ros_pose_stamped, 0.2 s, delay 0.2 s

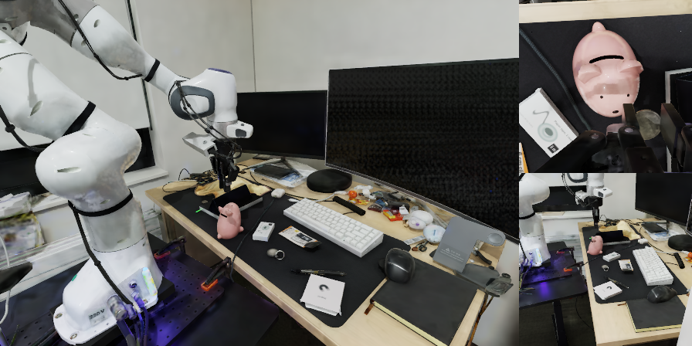R 332 -6 163, 2 10 -99, 27 96 10, 23. Camera -214 -557 488, 75 56 -35, 59 -81 -4
pose: {position: {x: 0.3322, y: -0.0062, z: 0.1632}, orientation: {x: 0.135, y: 0.989, z: 0.052, w: 0.005}}
gripper: {position: 0.0230}

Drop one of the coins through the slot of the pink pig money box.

pose: {position: {x: 0.2983, y: -0.0050, z: 0.1514}, orientation: {x: 0.094, y: 0.996, z: 0.000, w: 0.001}}
gripper: {position: 0.0133}
